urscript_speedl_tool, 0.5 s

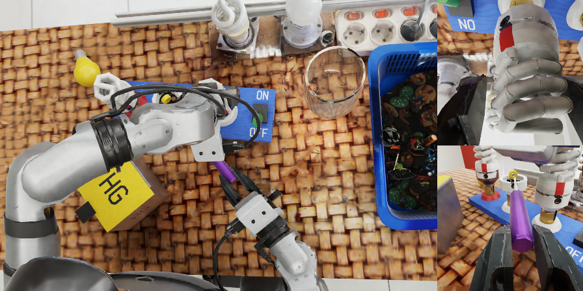R -121 751 66, -62 11 78, 78 1 62, 18. L -144 728 203, 0 89 46, -100 0 0, 62. Camera 853, -18 97 15, 98 18 0

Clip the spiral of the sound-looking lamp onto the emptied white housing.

speedl(in_tool([0.000, 0.000, -0.001, 0.00, 0.00, 0.00]), a=5) # right
rq_move(246) # right
speedl(in_tool([-0.007, 0.005, -0.057, 0.00, -0.01, -0.01]), a=5) # left
rq_move(34) # left
